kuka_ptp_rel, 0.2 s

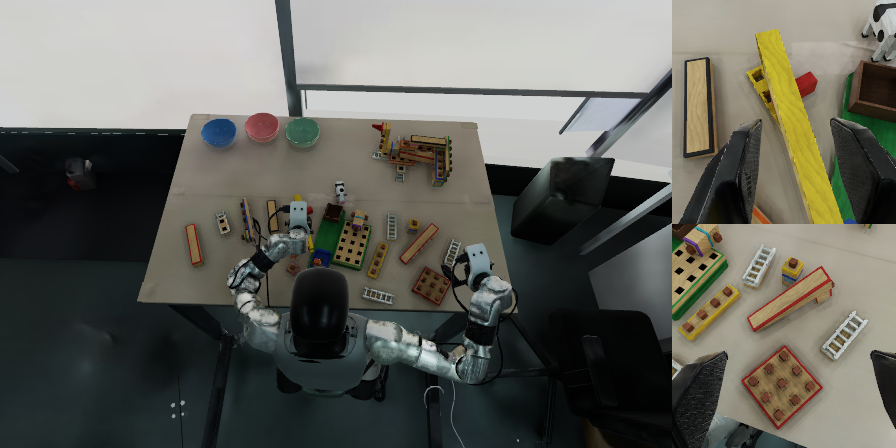R joints 31 -78 -71 -8 45 62 65, 219 -346 226, 72 26 -64, 34 -94 0, 82. L joints -58 39 -35 -5 -98 41 74, 393 95 122, 81 3 -59, 5 -100 1, 39. Camera -180 -18 1139, 48 0 -88, 4 -100 2

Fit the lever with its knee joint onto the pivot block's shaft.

L: PTP_REL {A1 0.38, A2 3.22, A3 1.97, A4 0.56, A5 -2.42, A6 1.30, A7 -0.56}
L: GRIP(37.5)
